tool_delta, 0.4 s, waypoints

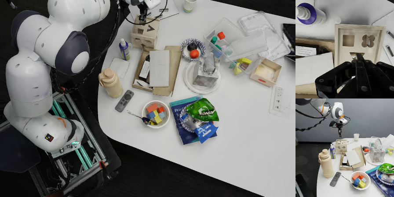R -16 860 687, -1 100 3, 18 -3 98, 0. Camera 1076, 0 96 28, 100 0 0

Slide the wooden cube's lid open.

R497513502503498505500
